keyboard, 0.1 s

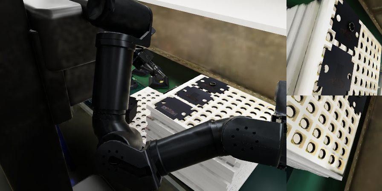R 339 445 500, 27 57 78, 94 2 -33, 107. L 70 460 857, 73 58 -36, -44 -1 -90, 7. Camera 707, 0 54 84, 100 0 0

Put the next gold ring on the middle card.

L> d4 r10 s15 e2 z6
